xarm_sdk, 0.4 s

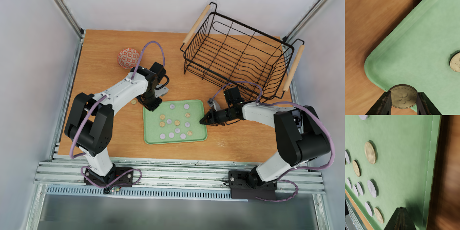R 250 -95 13, -9 74 -67, 7 -67 -74, 0. L 303 149 55, -5 3 -100, -62 -78 1, 24. Camera 16 48 823, 31 0 -95, 3 -100 1
right.set_servo_cartesian([250.2, -95.0, 13.5, -132.1, 0.6, 6.5])
right.set_gripper_position(0)
left.set_servo_cartesian([302.5, 148.9, 55.3, 179.5, 3.1, -38.6])
left.set_gripper_position(220)

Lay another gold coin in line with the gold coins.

right.set_servo_cartesian([249.3, -100.6, 4.9, -134.9, 1.0, 6.0])
left.set_servo_cartesian([312.1, 233.0, 38.9, 179.9, 1.3, -30.5])
left.set_gripper_position(122)
